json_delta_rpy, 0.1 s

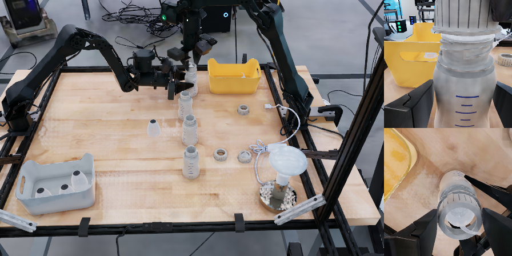R 205 -109 128, -1 -1 -100, -68 74 0, 38. L 205 -106 59, 4 -99 -10, -100 -4 0, 46. Camera -873 -73 813, 74 -3 -68, -3 -100 1

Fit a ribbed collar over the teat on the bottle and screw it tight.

{"right": {"position": {"x": -0.2, "y": -0.1, "z": -1.3}, "grip": 0.00}, "left": {"grip": 0.01}}
